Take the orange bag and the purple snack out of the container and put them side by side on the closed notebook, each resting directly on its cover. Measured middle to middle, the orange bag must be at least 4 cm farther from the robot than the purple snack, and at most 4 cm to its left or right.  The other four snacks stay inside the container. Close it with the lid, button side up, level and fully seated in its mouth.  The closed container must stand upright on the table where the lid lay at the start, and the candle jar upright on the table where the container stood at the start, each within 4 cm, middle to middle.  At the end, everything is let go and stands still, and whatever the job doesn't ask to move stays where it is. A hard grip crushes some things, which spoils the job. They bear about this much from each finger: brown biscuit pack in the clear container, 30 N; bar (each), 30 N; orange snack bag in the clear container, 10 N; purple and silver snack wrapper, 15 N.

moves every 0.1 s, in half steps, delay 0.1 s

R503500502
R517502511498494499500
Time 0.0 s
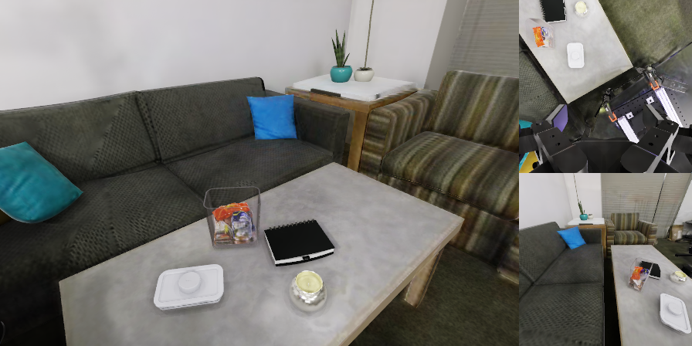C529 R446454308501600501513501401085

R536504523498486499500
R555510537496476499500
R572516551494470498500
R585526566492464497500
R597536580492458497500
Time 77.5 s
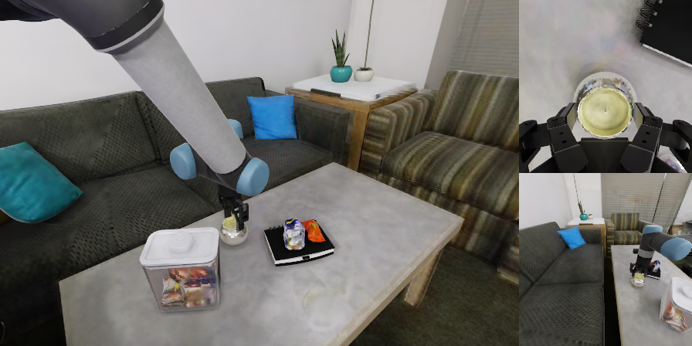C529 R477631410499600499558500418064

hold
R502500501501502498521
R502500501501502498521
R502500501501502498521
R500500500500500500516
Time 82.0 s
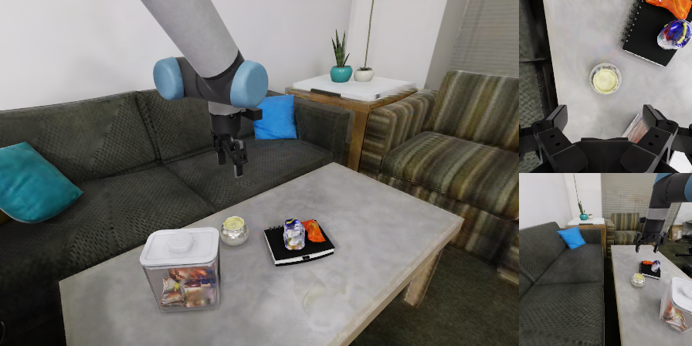C529 R478586411500600500557500418085

hold
hold
hold
hold
hold
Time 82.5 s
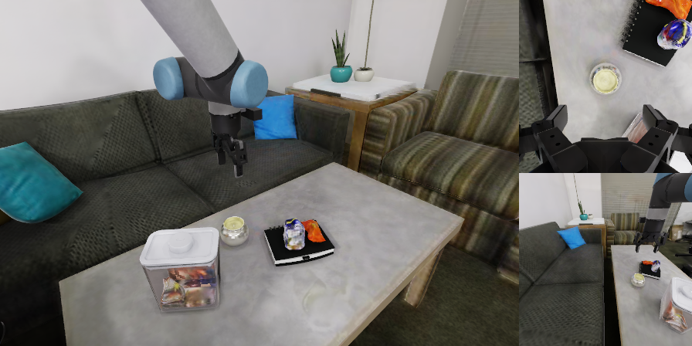C529 R478586411500600500557500418085

done
